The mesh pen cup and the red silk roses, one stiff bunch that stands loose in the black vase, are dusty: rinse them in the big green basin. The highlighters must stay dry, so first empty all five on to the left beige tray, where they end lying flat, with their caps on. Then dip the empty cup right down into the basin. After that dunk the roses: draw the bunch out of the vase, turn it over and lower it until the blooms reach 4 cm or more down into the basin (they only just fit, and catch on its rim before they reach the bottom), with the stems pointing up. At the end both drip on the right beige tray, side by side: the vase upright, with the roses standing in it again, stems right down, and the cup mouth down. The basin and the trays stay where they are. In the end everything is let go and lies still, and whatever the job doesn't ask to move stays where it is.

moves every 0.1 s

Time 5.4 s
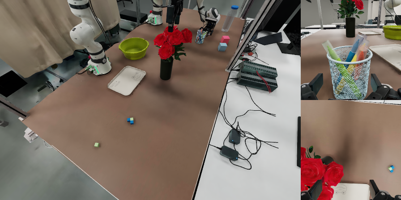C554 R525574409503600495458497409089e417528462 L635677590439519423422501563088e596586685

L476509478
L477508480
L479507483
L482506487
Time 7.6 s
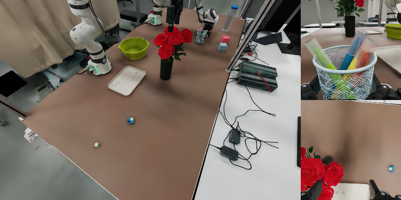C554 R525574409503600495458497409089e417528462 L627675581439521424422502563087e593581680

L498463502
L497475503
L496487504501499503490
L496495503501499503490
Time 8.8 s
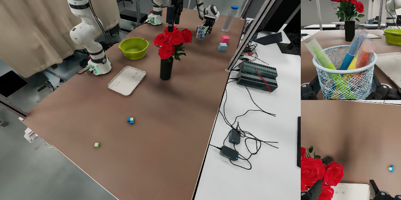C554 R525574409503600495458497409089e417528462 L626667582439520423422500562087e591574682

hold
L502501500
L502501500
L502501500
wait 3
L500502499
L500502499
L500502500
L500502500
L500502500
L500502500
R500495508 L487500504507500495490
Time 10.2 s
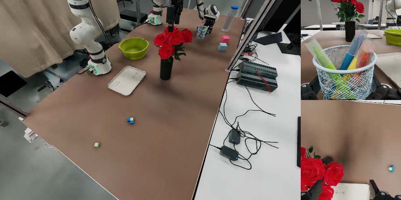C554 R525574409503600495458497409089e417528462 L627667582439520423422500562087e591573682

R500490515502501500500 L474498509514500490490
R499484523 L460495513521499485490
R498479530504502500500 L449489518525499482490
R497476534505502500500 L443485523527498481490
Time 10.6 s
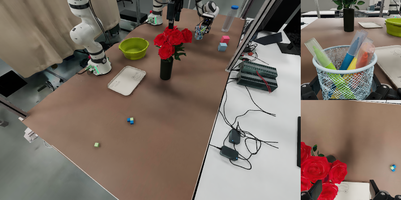C554 R526572412503600496459498409089e417528463 L622668581442534426422500562087e586564680

R497475535505502500500 L442485530528498480490
R497476535505503500500 L442487535528497480490
R497478536505503500500 L444489538527497480490
R497479537505503500500 L445490538527497480490
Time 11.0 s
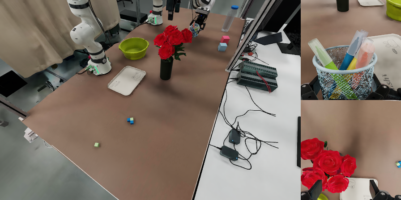C554 R526566421504600500458502409089e416528464 L607664584451561438421498561087e567544678

R496479538505503500500 L446492539526497480490
R496479539505503500500 L448495538526497480490
R496480540506503500500 L449499537525498480490
R496481542506503500500 L451505536524498481490
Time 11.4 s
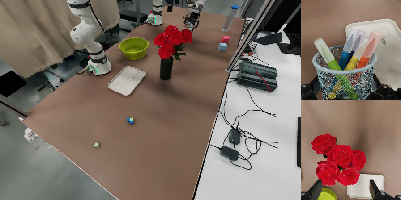C554 R526561433504600504456506410089e415527466 L592664591466585459419497559087e547531680

R495481543506503500500 L452510534524498481490
R495486532504502500500 L466508528516498485490
R495487533505502501500 L468513526515498486490
R495487536505503501500 L469517526516498485490
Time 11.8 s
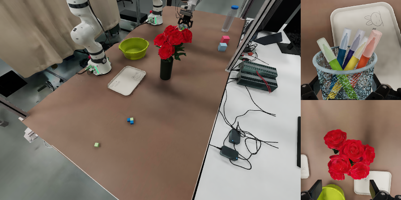C554 R526558442505600508455510411089e414526467 L580668596480595476418497557087e538528681

R495489532505503501500 L474517524514499487490
R496489537505503500500 L470519521514499487490
R495489540506503500500 L468521521515499486490
R494490535505503501500 L474517519513499488490
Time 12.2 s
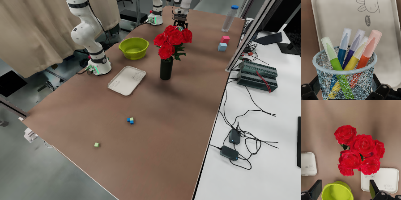C554 R526555452506599512454514412089e414526469 L572674601492599492417497555087e535528680

R493492534505503501500 L477514515513500488490
R492494534505502501500 L482512511514500488490
R493496536505502501500 L489508509516500488490
R492498538505503501500 L492504506518500488490
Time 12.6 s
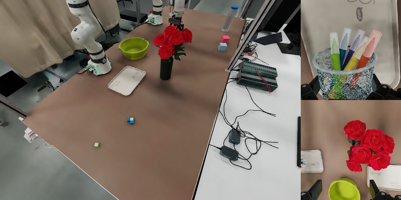C554 R526554461506599516453517413089e413526470 L566677603504600506416500554087e533528677

R491499539505503501500 L497499501518500489490
R491500539505503501500 L500497499518501489490
R491502538505503500500 L501497498518501489490
R493504538505503500500 L501497498519501489490
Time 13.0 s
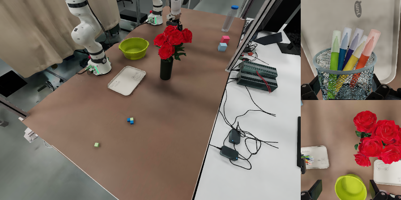C554 R525554471504598520452520415089e411525472 L564675603515596523416501554087e533530672

R494505537505504499500 L501498497518501489490
R496506537505504499500 L501498496518501490490
R496507537505504499500 L501498496518501490490
R496508537505504499500 L502498497518501491490
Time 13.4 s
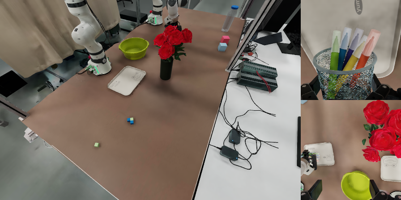C554 R524556481504597524451523416089e409524473 L563674602525589538415501553087e533534665

R496510537505504498500 L502498497517502491490
R496511536505504498500 L502498496517502491490
R495511536504504498500 L501497496517502490490
R494511536504504499500 L501496496518501490490
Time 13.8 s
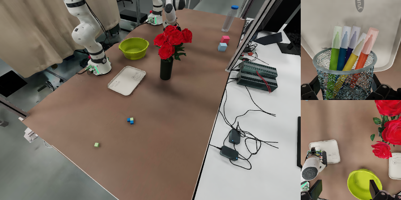C554 R524559491505596528449527418089e406524475 L563672601532580550415501553087e533539657

R495513535504504499500 L503495500518501490490
R495514535505504499500 L506495504518502491490
R496515534505504498500 L513495513516502492490
R495515533505504498500 L517495521514502493490
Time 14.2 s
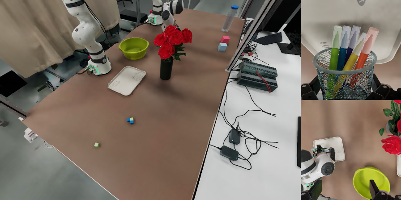C554 R524563501506595532448530420089e404523477 L564671602539569561415501553087e532545650

R495516532504504499500 L520493527513501494490
R494516532504504499500 L521491530512501495490
R495515529504504499500 L520479531512502495490
R495514526504503499500 L518469532513503494490
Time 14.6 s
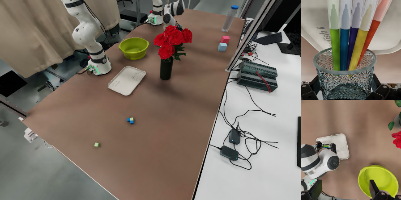C554 R524567508506594534448532421089e402523478 L569670608542561567415501552087e532547649

R495513523504503499500 L516462533513504494490
R496513524504504498500 L508458522514510493490
R496515527504504498500 L501456512514517491490
R495517529504504499500 L491461499515523491490
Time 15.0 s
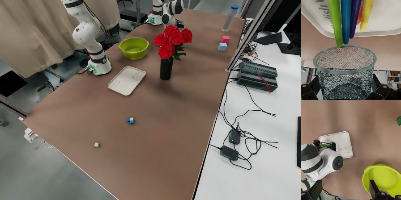C554 R524572516507592538447535423089e400523479 L574660612553548570419505558087e530545649

R495518530504504499500 L484468490515526491490
R495519529504504499500 L480474485515528491490
R496519527504504499500 L481478483515528492490
R495519526504504499500 L483480483516527492490
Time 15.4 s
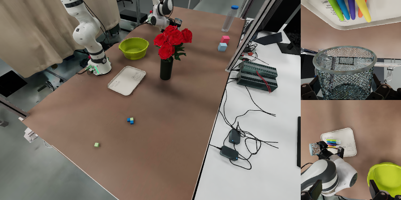C554 R524578524507591540446538425089e400523480 L567652605574535557437507577087e522545649

R495519526504504499500 L485482482517526491490
R495519526504504499500 L486483482517526491490
R496519526503504498500 L485484481517526490490
R496519525503504498500 L484484481517526490490
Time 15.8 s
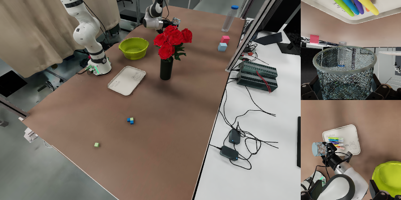C554 R523585531508590543445540426089e399523480 L562648597590521539459505591087e516546647

R496519525503504499500 L484483480517525489490
R495519524504504499500 L483482480518525489490
R496519523504504499500 L483482480518525488490
R497520522504504499500 L483482480518525488490
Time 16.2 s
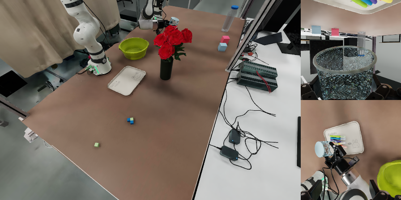C554 R523591538509589545445542428089e399523481 L557644588598507516484500599087e511547647

R497520522503503499500 L483482480517525488490
R498520523503503499500 L483482480517525487490
R499520523503503500500 L483481480517525487490
R500520523504503500500 L482480481517524486490
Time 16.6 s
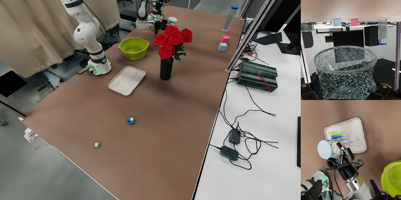C554 R522596544510588547444544429089e399523482 L551641578599496491509491599087e507547648

R501521522504503500500 L482479482517524486490
R501521521504503500500 L482478483517524486490
R501521521503503499500 L482477483517524486490
R501520521503503499500 L482477484517524486490
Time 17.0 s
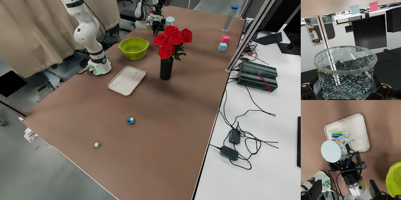C554 R522603549510587549443545431089e401523482 L545636569593485466531480593087e505546650

R501520521503503499500 L482478484517525486490
R501518519503503500500 L484481485517523487490
R501516517503503500500 L487484489516520488490
R501513514503503500500 L490486493515517489490
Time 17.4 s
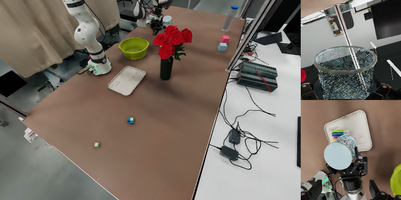C554 R521608554511586550443547433089e403524483 L539632562580479444548468582087e506542653

R501509511502502500500 L495490499513511491490
R501507509 L497492501512509492490
R501505509502502499500 L498494501511507492490
R502505509502502499500 L498495501510507493490
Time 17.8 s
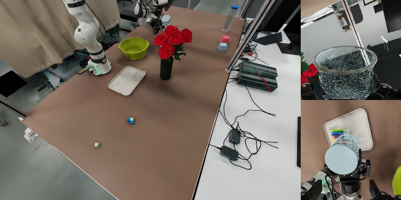C554 R521610555510585551442547433089e405524483 L537630559574478436554463575087e507540656

R501505509502502499500 L498495501510507493490
R501506508 L498496501510507493490
R501506508 L499495501510507493490
R501505508 L500496503510505493490
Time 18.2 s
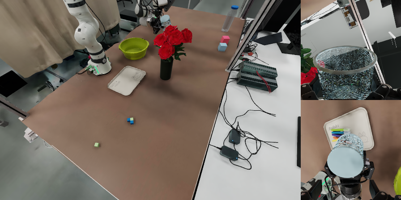C554 R521612557511585551442547433089e405524483 L534628556567477429559459569087e507539657

R501503507 L503497506509503494490
R501502506 L504499508509501495490
R501501505 L505500508508500495490
R501501504 L505500508508500495490
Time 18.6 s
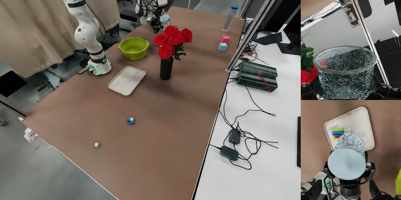C554 R522612558511585552442548434089e406524483 L534628556565478428560457567087e508538659

R500501503 L505500508507500495490
R500501502 L505500508506500496490
L503499506504500497490
L500498503
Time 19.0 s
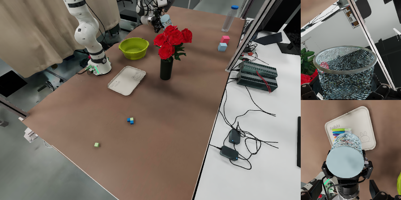C554 R522613558512585552442549435089e406524483 L535628558565479426558451565087e508536661

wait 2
L498501499
L499502499
L499502499
L500502499
L500502499
L500502499
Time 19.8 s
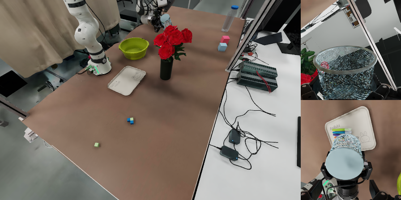C554 R522613558512584552442549435089e406524483 L535627558564480426558450564087e508536662

R504512508 L500502499
R507522515501501500500 L500502499
R509529519 L500502499
R507525516
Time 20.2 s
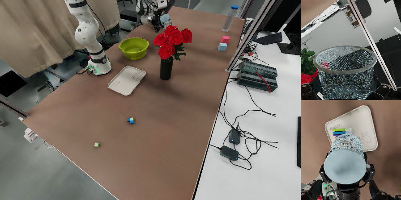C554 R523616561513584552442549435089e408525484 L535628558564480426558450564087e508536661

R510522511
R512517506
R513512504
R515508502
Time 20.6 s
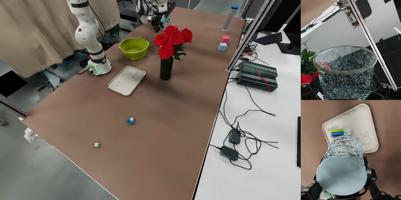C554 R525624563513584553440549436089e414526484 L535628558564480426558450564087e508536661

R515505500
R516503498
R513501497
R513500495
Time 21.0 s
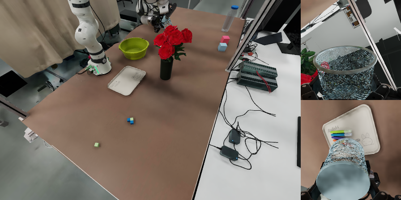C554 R527625563513584553440549437089e416527484 L535628557564480426558450564087e508536661

R513500493499498498500
R514499492499497498500
R514500491499497499500
R512500493499497499500
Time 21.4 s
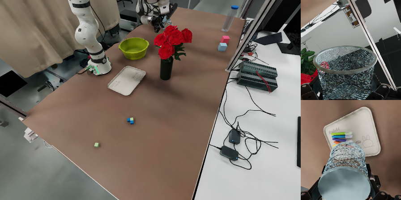C554 R528625562514583553439550438089e417527484 L535628557564479426558450565087e508536661

R510500494499497499500
R507500496499496499500
R506500496499496499500
R505499496499496499460
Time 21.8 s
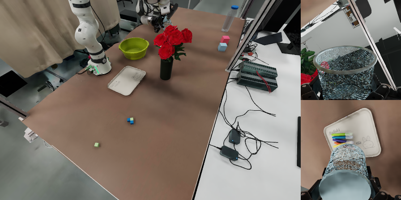C554 R530625561514583553440550438088e418528484 L535628557564479426558450565087e508536661

R505499496499497499460
R505500497499497500460
R504499498499497500460
R503499498499497500460
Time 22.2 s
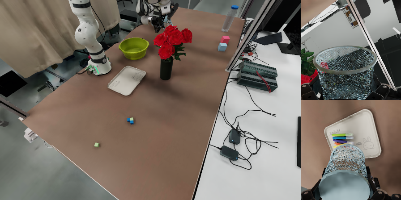C554 R530625561514584553440550437084e418528484 L536628558565479427557450565087e508536661

R502500497499498500460 L497500499
R501501497 L496501499
R501501497 L496501499
R501501497 L496501499
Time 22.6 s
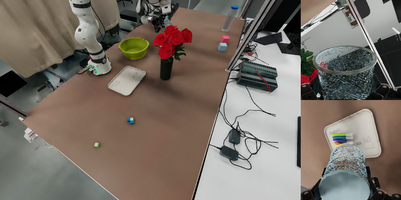C554 R531624561513584553441550437084e419528484 L536628558565479427557451566087e508536661

R501501497 L496501499
R501501498 L496501499
R501501498 L496501499
R501501498 L496501500
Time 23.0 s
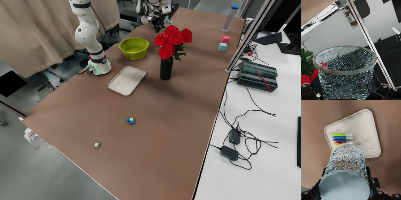C554 R531624561512584553441549436084e419528484 L536627558565479427557451566087e508536661

R501501498 L496501500
R501501498 L496501500
R501501498 L496501500
R501501498 L497501500
R501501498 L497501500
R501501498 L497501500501501500514
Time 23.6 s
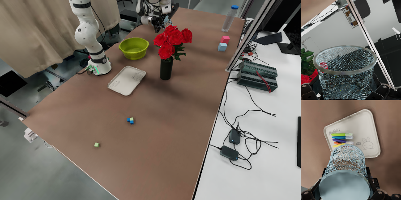C554 R531624561512584553441549436084e419528483 L536628558565479427557451565087e508536661

R501501498 L497501500
R501501498 L497501500
hold
R500498504502502501490 L504500501
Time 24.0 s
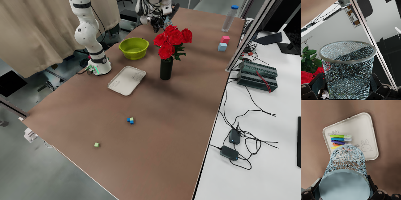C554 R531626559512585552443549434084e419528483 L533628557563479425559451564088e508536661

R498496507502502501490 L509500501
R498496508 L510499501
R498496508 L510499501
R498496507 L510499501
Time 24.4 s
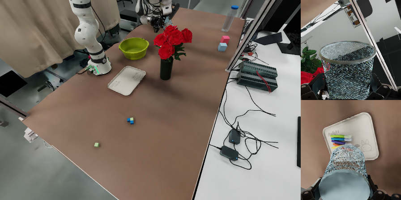C554 R531625559512584552443549434084e419528483 L533628557564479426559451564088e508536661

R498497507 L508499501
R498498505 L495503511
R499498503 L482506522
R499499501 L472508532
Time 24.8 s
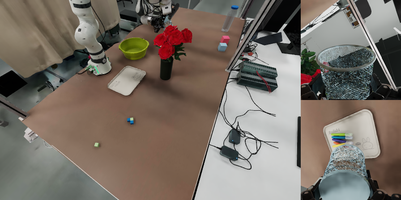C554 R531625561512584553442549435084e419528483 L534629559564480426558450564088e508536661

L471507531
R502499497 L470506536500498504500
R502499496 L473504541500496508500
R500501496 L480500538499496509500
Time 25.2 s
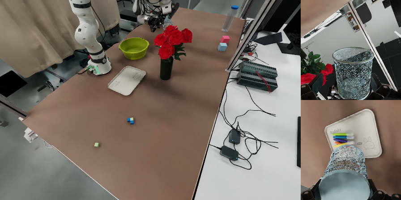C554 R531624562513584553442550436084e419528484 L526634569566485427559450563088e505535663

R499502496 L492495531501494514500
R499502496 L505493525503492519500
R484504491497496501490 L513490518504491521500
R470506487494492502490 L516487515504492520500
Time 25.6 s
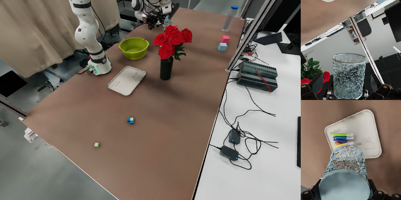C554 R531624561513584553442550436084e419528484 L525635574571497430562455565088e505531670

R455508483491488504490 L517487513504492518500
R460506484492488503490 L513490512503494512500
R456506481492487503490 L512492512504494512500
R453507479491486503490 L511495512505494513500
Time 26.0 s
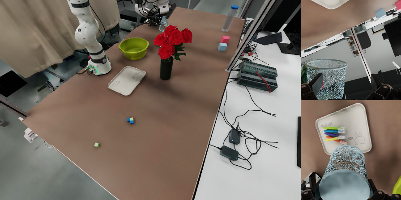C554 R521626559505587549445544428084e414526484 L529633576575513435565463567088e510526682

R447509476490484504490 L513496512506493515500
R455507480492486503490 L513493509504494511500
R454507480492486503490 L515492509504494511500
R452507479491485503490 L514494510504493513500
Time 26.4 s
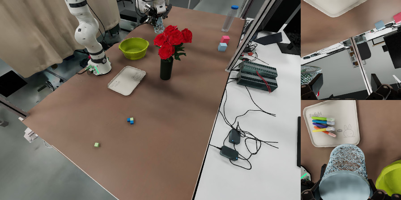C554 R510628555497590543452537420084e408525484 L532632577575526439566468568088e512524690

R446508477490483504490 L515496511506492515500
R457506482492486502490 L512495509504494511500
R456506482492486502490 L512493508504494512500
R453506481491484503490 L512495509505494513500
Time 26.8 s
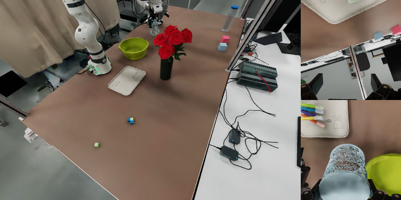C554 R501629551491592537459531414083e403524484 L536631578574536444566473570088e513523696

R447508479490483504490 L513497510506493515500
R458506483492486503490 L511496508504494511500
R457506483492486502490 L511495508504494512500
R454506481491484503490 L511496508505493513500
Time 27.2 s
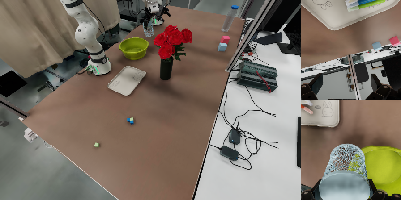C554 R489631548484594530467523408083e397523484 L539631580572548449566477572088e515522701

R448507479490483504490 L512497508506493515500
R458505482492486503490 L511496506504494512500
R457505481492486502490 L511495504504494512500
R455505479492484503490 L510496504505494513500
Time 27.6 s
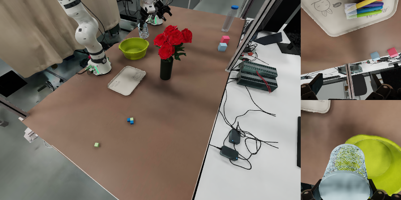C554 R478633545478595521477516404083e391522485 L542631582567559456564482574088e516522706

R449506477491483504490 L511496505506493515500
R460504481493486503490 L510496502504494511500
R459504481492486502490 L511495502504494512500
R457504479492484503490 L510497503505494513500
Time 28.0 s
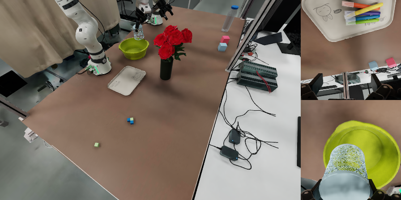C554 R466635541473596511488508401083e385523485 L545630584560571463562487577088e518522709

R454505478491484503490 L510498503505494514500
R460504480492486503490 L510497502504495511500
R473502484495489502490 L513496503506493515500
R484500487497492501490 L515496505507492519500
